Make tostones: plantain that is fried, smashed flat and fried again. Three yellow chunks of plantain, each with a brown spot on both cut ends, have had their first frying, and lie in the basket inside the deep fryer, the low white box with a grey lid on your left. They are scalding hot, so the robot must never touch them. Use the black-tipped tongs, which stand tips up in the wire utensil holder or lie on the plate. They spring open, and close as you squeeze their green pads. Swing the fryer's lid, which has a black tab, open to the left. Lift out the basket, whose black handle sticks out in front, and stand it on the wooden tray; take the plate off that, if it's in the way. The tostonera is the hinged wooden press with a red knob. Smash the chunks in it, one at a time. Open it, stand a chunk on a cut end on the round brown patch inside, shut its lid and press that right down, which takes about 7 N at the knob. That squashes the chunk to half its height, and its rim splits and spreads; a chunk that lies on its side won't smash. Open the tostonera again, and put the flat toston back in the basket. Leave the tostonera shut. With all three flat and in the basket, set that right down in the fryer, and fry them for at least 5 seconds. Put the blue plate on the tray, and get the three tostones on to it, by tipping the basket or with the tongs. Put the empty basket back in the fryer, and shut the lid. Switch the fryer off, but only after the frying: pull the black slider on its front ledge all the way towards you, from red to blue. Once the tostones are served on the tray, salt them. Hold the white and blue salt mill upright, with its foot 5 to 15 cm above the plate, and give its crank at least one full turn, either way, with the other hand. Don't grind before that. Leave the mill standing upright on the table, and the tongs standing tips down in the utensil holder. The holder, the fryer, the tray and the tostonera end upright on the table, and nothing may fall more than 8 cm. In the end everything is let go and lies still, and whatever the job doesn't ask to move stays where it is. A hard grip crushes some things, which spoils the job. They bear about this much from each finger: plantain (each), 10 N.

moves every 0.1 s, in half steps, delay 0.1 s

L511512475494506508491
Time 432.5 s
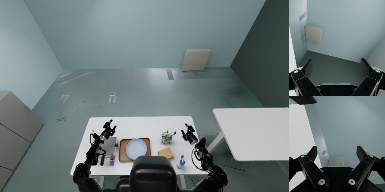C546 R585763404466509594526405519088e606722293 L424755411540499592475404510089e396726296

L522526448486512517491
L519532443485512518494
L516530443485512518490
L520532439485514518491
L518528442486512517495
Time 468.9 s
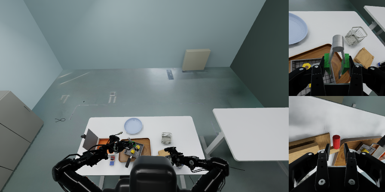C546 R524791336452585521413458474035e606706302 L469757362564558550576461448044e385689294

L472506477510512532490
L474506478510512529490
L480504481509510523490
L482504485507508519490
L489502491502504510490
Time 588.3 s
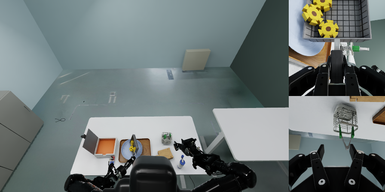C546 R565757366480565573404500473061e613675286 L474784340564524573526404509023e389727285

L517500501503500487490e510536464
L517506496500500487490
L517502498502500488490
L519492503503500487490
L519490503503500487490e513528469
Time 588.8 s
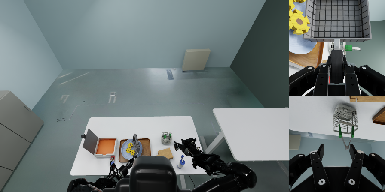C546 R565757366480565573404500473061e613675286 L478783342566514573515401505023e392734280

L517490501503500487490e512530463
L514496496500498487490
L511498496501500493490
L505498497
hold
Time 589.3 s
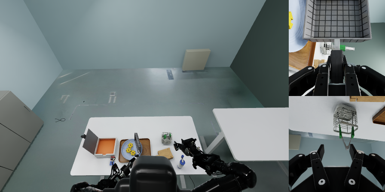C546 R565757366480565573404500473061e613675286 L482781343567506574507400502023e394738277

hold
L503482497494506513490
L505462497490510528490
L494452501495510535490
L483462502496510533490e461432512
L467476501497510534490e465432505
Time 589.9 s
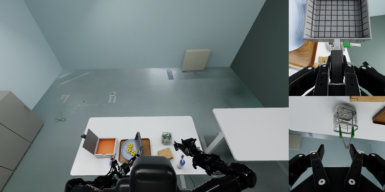C546 R565757366480565573404500473061e613675286 L482775342568524569526404508023e388728280

L456482502497510534490
L445492503496510536490
L439496504498510537490
L436498504499510538490
L438498506499510536490
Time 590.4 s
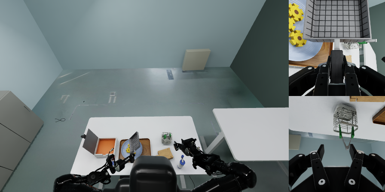C546 R565757366480565573404500473061e613675286 L470773342563548561556417508023e381711281

L438498506499508536490
L435498506498508537490
L438496506499510536490
L435494509500508537490
L437496507499508536490
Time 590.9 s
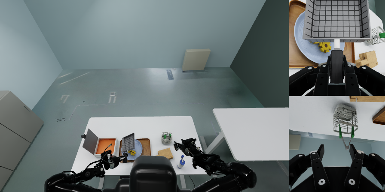C546 R565757366480565573404500473061e613675286 L455774342549568554580440504023e379698279

L440496507499510536490
L435496509499508536490
L434496507499508536490
L430498506499506533490
L425500505500502531490
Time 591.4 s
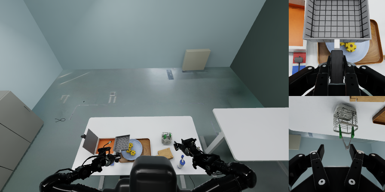C546 R565757366480565573404500473061e613675286 L439774343529582549595468498023e378691277

L448500506502500520490
L448504503500498516490
L432508500499496520490
L423508501500494521490
L425510500500494518490
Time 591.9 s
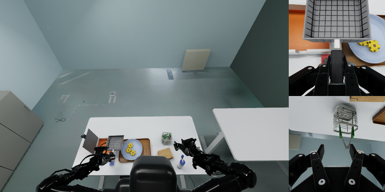C546 R565757366480565573404500473061e613675286 L424775344512586550599487498023e378688274

L422514497499492517490
L426514495499492517490
L430518496498496512490
L430524496498498506490
L453542494
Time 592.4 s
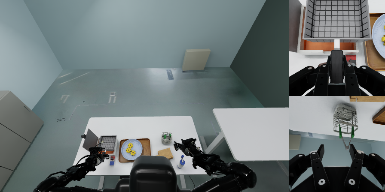C546 R565757366480565573404500473061e613675286 L407778344500586550600499501023e378686271

L480556493
L501560493
L502550494
L502542494
L501526496
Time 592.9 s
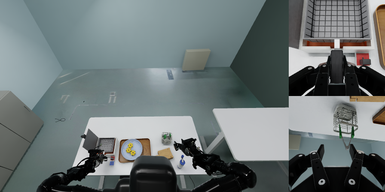C546 R565757366480565573404500473061e613675286 L403790344499587550600500502023e378691274

L498520496
L497520497
L498522496
L499520494
L498518496
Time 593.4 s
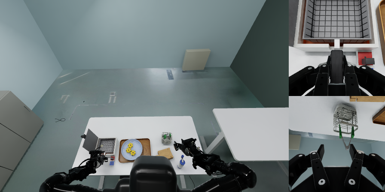C546 R565757366480565573404500473061e613675286 L403794344499587550600500502023e378694276

L498518496
L498518496
L498514496
L498508496500500500521
L498504499500500500521
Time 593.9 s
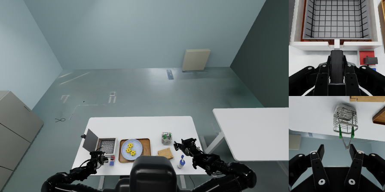C546 R565757366480565573404500473061e613675286 L403797344499587550600500502024e378696277

L498504496497500500518
L497504495
hold
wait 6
R524510486502494501500 L499470494
R549522473503488503500 L499440489
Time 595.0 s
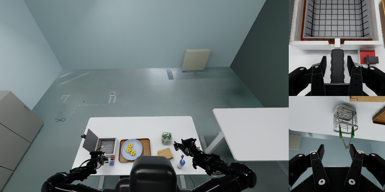C546 R565757366478564573404500471061e614675284 L403797343499587549600500502043e378695277

R571530465502492501500 L496424492
R568528466503492503506 L475432495507498501505
R567528467503490503506 L459440499512496502505
R568530466502490501500 L449444499510496503500
R568528466502490501500 L448446500509498502507
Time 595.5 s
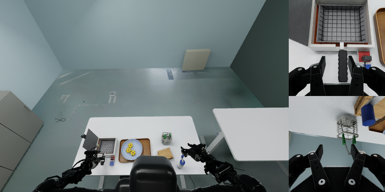C546 R579763357468561572409499460066e618678272 L398782341499585552600499503048e378684268

R566530464502490501500 L442446501512496502507
R565530463503490500500 L436446501513496503500
R540522477 L459470499506498502500
R531522476498494499506 L457472498506496502506
R531522469502488501506 L453460500509498502506
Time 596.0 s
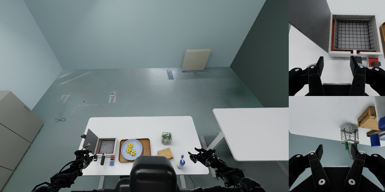C546 R592768350461559571413499452067e618679270 L387771341498581559600499505055e380675259

R543532461500488500500 L436450499510496503500
R525524474498494499500 L460470498506496502500
R507526467498494499500 L461472504506496502506
R498528456502488501500 L454462511508498499506
R502532454499490502500 L451462511509496502500
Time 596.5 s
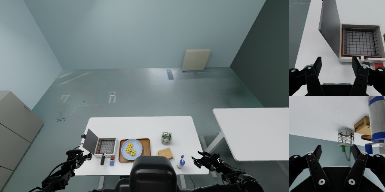C546 R597773343454557568417500444072e618681274 L376762342497577564600499506063e382671255

R484530453499492502500e507522485 L473480535506498502500
R466530448499492502500 L494496557
R469534440496494502500 L503502562
R466532441499494502500 L520500548
R462534437499494502500 L535496537498502499500
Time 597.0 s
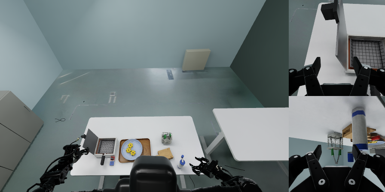C546 R590779333447555565423501436072e620686271 L371758351494575566600500508065e381674258

R455538429496494502500 L544494534
R453544447496496502500 L559490523496502499500
R455546470495498503500 L573490509494502501500
R453536497 L581486506496504499500
R470520501 L583496504494506498493
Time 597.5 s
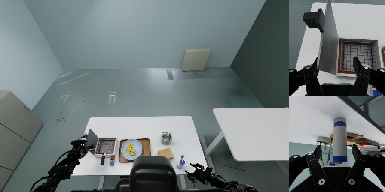C546 R580788324444555562425500433072e621693266 L383757356494578563600501509066e379678261

R487506500 L581506506494506498493
Re500504487 L583512504494504498495
Re500504484 L583520504494504498500
R501504493 L580530504494506498500
L578534503494506498500
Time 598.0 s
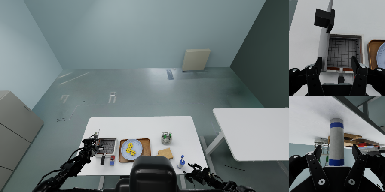C546 R577789324444555562426499433072e621696265 L400760356495581558600501507059e378683268

R500498503 L572542501494504498493
L567548501494504498493
L564554499493504496500
L557562498491504498500
L546554507496506499500
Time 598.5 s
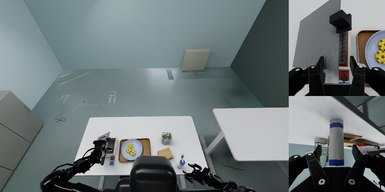C546 R577789324444554562426499433072e621696265 L415773355497585552600500506053e379691281

L545552512496506499500
Re500504487 L534566503493504499494
Re500504484 L528572497493502499494
R502504494 L517550496
R500500500 L512542495494502498500e515506528
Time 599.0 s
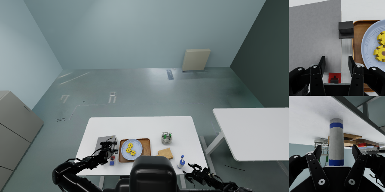C546 R577789324444555562426499433072e621696263 L422787357498587549600500503048e384696293

R499496504 L507544498e518502531
L506524505
L507506504
L502480488
L498464477
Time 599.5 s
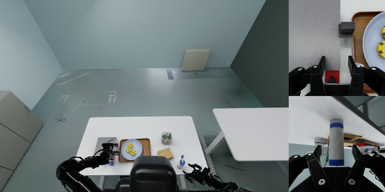C546 R577789324444555562426499433072e621696263 L424793356499588547600500503047e386697296

L494470482
L493488481500500500491
Re500504487 L493500474499500502491e497482495
Re499506486 L493504471499500502494e500482497
R501504496 L498498483
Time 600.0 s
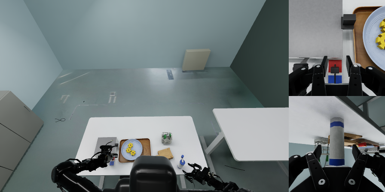C546 R577789325444554562426500433072e621697262 L422790349498589546600500503039e384693293

L499498489
R502498504 L499502486
L497504482
L497504482
L496502483e503486503
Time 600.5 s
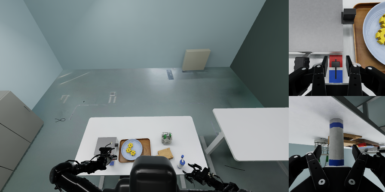C546 R577789324444554562426499433072e621697261 L421790346499588547600500502038e383691291

L496502489e505486507
Re499504489 L503496503
Re499504489 L506496502
R501502496 L506500499
hold
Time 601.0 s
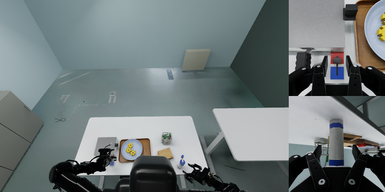C546 R577789324444555562426499433072e620697260 L421790344499589546600500502038e384689292

R500496503
hold
hold
hold
hold
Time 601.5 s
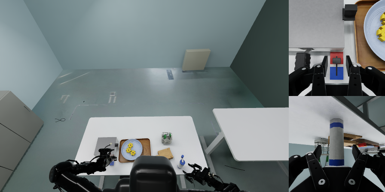C546 R577789324444554562426499433072e620697260 L421790344499589546600500502038e384690292

hold
L500518500
L500532500
L498536496
L500522497
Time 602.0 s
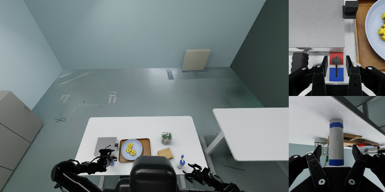C546 R577789324444555562426499433072e620697260 L421794345499588547600500502038e385691294

L500518497
L500518500e512500520
L498520499e513498522
L502512507
L501512506
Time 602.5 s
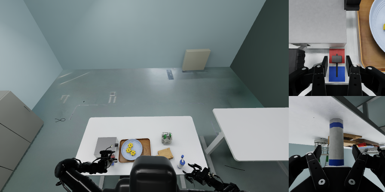C546 R577789324444555562426499433072e620697260 L421799344499589546600500502038e387693297

L500514500
L498514499
L498510499500500500473e508498512
L498504499500500500474e507494511
L502498507501502498484
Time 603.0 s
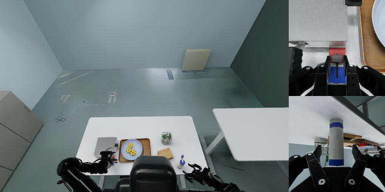C546 R577789324444555562426499433072e620697260 L421802343499589546600500503024e388694299

L501496508503502500492
L501496508503500500492
L501496508503500500491
L501496508
L501496508
L501496508
L501496508
L501496508
L501496508
L501496508
L501496508
L501496496
L501496483
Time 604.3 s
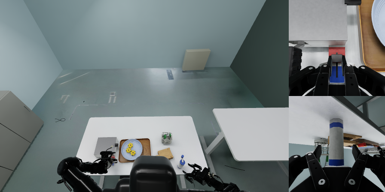C546 R577789324444555562426499433072e620697260 L421802343499589546600500502021e388694300

L502496486
L502496488
L502496486e505490507
L502496486e506488508
L501496496
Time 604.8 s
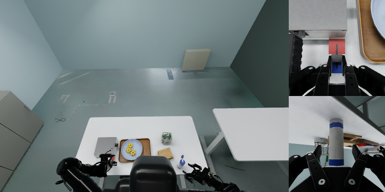C546 R577789324444555562426499433072e620697260 L421802338499589546600500502021e388694299

L501496496
L501496493
L502496491
L501496490e508490509
L501496496e510488513
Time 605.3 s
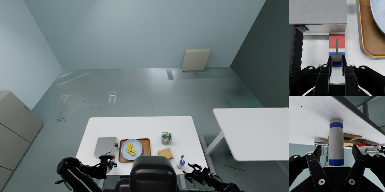C546 R577789324444555562426499433072e620697260 L421802335499589546600500502021e388693300

L503496503500500500518
L505496504500500500518
L502498504500502500512
hold
L499498504
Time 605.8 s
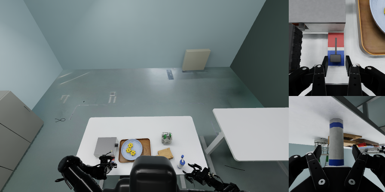C546 R577789324444555562426499433072e620698260 L421801335499589546600500502037e390691301

hold
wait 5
R488512514 L500472500
R478522523 L500450500
R474520531 L500444503
R483510520 L499468502
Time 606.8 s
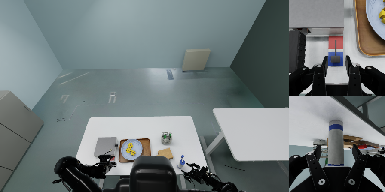C546 R574792326444555561426499433072e620701260 L421795335499589546600500501037e388687298

R489508517502498501491 L499474502e504472498
R489510517500498500491 L498474499e507470498
R487510518503500500494 L506468508
R488506514 L505476504
R491506511 L500482500
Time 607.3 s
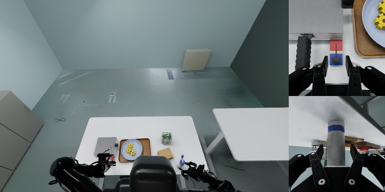C546 R571795330443555561426500432064e619706260 L421788335499589546600500501037e388680296

R492506509 L500484500
R492506509 L500484500e509478502
R492506509 L500484500e513474506
R494506508e497516495 L505482507
R496504505500500500460e498512493 L505490504
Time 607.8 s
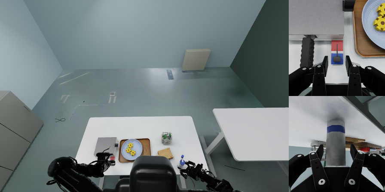C546 R569796332443554562426500432064e619709261 L421785335499589546600500502037e388676294

R499502502499502502460
R500502500499500502469
R500502500500500500479
R500502500500500500479
R500502500500502500479
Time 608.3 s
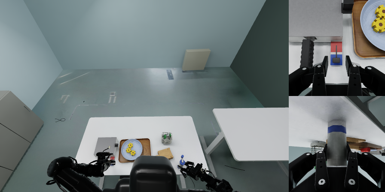C546 R569797333443554562427500432041e619710260 L421784335499589546600500501037e389676294

hold
hold
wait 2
R500456500 L511474515509512495500
R500410500 L521450528518524491500
R492394506 L522438536522528490500
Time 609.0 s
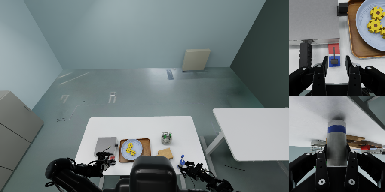C546 R569791332443555562426498433041e619706260 L423781336504587550600498494037e387675290

R484406507500496497490 L523438538522528490500
R460438514501494498490 L519442537519524490505
R442462522503492497490 L516446534519522490505
R444476521502494501490 L510458529516516493500
R440478525505494504490 L508464525514514493500
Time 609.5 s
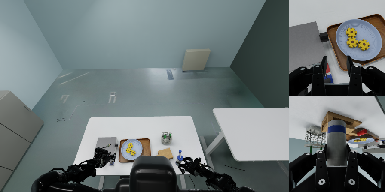C546 R561776335442556559428499431041e621693262 L429767344525576560595493469041e382674275

R434488526504494501490 L512462523512518495500
R423486530505494504490 L512460526514518493500
R451486521505496504490 L507472519509510495500
R449484520503494503490 L504474517510510498500
R438490524503494500490 L513464519512516495500
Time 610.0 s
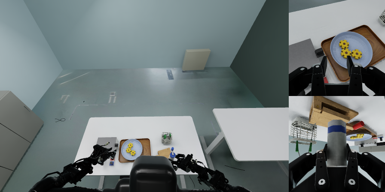C546 R547775339440556557431499428041e620703264 L432759349538569562589492455042e380676269

R422484528505494504490 L515458526514518493500
R449488517505496504490 L506474518508510496500
R451486519505494504490 L507474516510512498505
R440490522 L515466520512518495505
R424486528503494503490 L515460526515520494500
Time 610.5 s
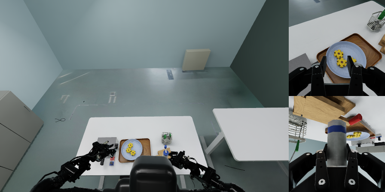C546 R534774344438556554434499425041e617714270 L436751353550560562582492443045e380676268

R446486518503494503490 L507478516510512498500
R449486520503496503490 L507480514507510498500
R441492524502494501490 L514470517509516495500
R424486525503492503490e464534556 L516462524512520495500
R451486519503496503490e478516539 L508480515507512498500
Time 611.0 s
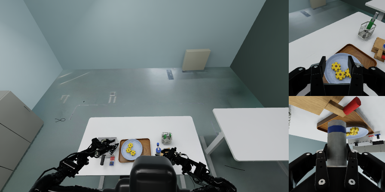C546 R519774348435556551437499422041e610725279 L439743358561551560572495431046e381674272

R451486519503496503490 L511486515507510498500
R441492524502496501490 L520482517508514496500
R423488524503492503490 L522480521508516496500
R449488517503496503490 L513490513504508498500
R451488519503496503490 L515502513503504500500
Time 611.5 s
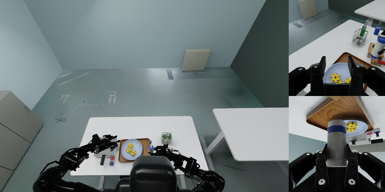C546 R505773353433556549441499419041e601731290 L443737362569544557564498423046e384672279

R440492522502494501490 L527502517503506500500
R425486524503494503490 L535504521503508500500
R450486516 L521504512
R450488516503496503490e466498534 L521512512e506506524
R440492522502494501490e456496544 L530516520
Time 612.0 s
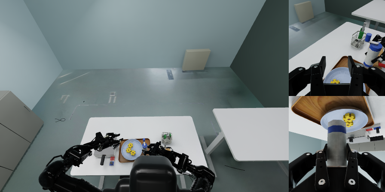C546 R492772357431556546444499417041e591735298 L448737366572542555561500421046e387671286

R426486527503492503490 L539524519
R452488514 L525516511
R452490514502496501490 L512506502
R440492522502496501490
R430486522502494501490
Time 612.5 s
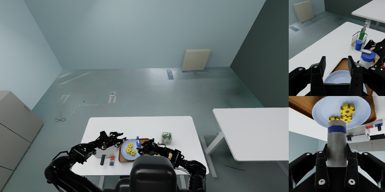C546 R479772361429556543447499415041e581735306 L454740369572543555561500421046e389672291

R450488513
R460490511503496503490
R463494513
R464490515502496501490e472480524
R468490510e478478523
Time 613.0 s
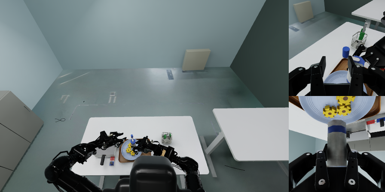C546 R468772365427555541450498413041e571734311 L454740369572543555561500421046e389672292

R475488511
R481490507
R482492506
R484494507502498501490
R482492506
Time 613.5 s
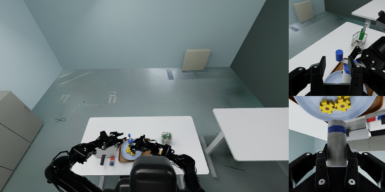C546 R463771366427556540451499413041e566731314 L454740369572543555561500421046e389672292

R482492509
R488492505e494484510
R495492503e499486510
R501492506
R499492504
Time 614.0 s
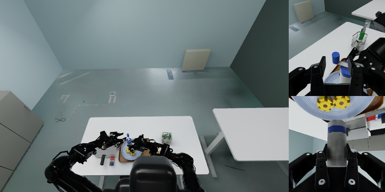C546 R460771367427556539452499412041e564729316 L454740369572543555561500421046e389672292

R499492504
R499494504
R499496502
hold
hold
